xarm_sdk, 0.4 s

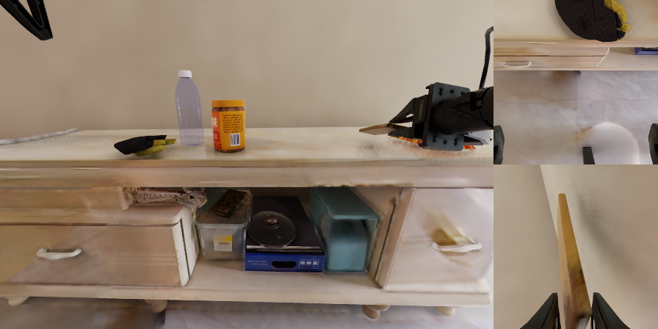R 442 -306 53, 95 12 -30, -32 13 -94, 24. L 269 266 188, 47 2 -88, 1 -100 -2, 98. Camera 54 -6 105, 95 3 -32, 3 -100 -2
right.set_servo_cartesian([441.8, -305.6, 53.0, -107.8, 9.4, -85.6])
right.set_gripper_position(208)
left.set_servo_cartesian([268.8, 266.4, 188.0, -178.7, -28.2, 0.0])
left.set_gripper_position(850)

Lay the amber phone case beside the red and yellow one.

right.set_servo_cartesian([453.1, -307.3, 38.8, -124.8, 7.2, -87.9])
right.set_gripper_position(391)
left.set_servo_cartesian([269.0, 266.4, 188.2, -178.7, -28.2, 0.0])
